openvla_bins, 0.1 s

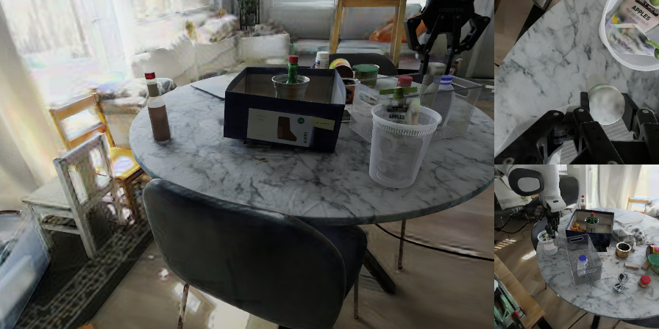R 359 -184 600, 2 91 42, -98 -5 17, 37. Camera 358, -3 -86 -51

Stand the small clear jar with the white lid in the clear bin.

128 119 137 129 126 126 1
